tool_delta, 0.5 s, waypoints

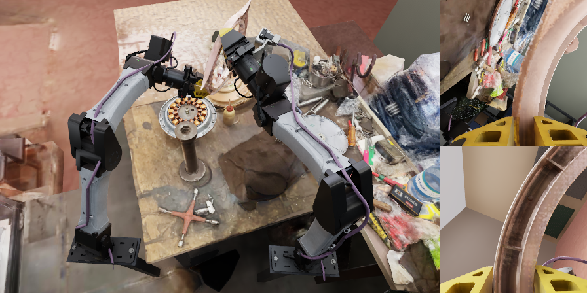R 19 434 573, -56 -28 78, 11 91 41, 26. L -23 622 569, 94 34 -5, 31 -81 50, 13. Camera 874, 2 87 50, 100 -2 0

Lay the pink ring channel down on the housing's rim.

R501499489500500500526 L499501499500500500487
